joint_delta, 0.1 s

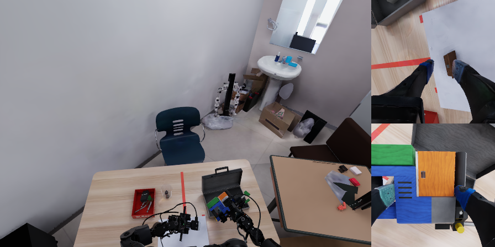R joints -18 63 -12 106 37 0 -20, 299 -227 168, 72 21 -66, 47 -85 25, 84. L joints -38 -31 79 100 -15 -28 47, 231 -6 105, 22 -40 -89, -92 21 -32, 28. Camera -103 26 1256, 70 -5 -71, -8 -100 -1

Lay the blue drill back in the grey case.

R647434451449552500326481 L576460524538738490433499
